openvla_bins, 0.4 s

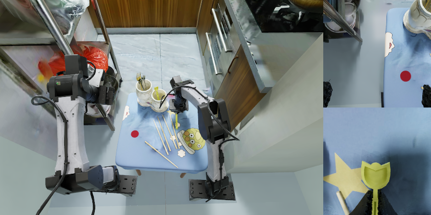R 87 27 984, -7 49 87, 100 5 5, 9. L -246 -43 684, 1 5 100, 100 8 -1, 94. Camera 869, 2 -52 -85

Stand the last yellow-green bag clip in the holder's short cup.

117 87 88 173 114 123 6 128 128 128 128 128 128 255
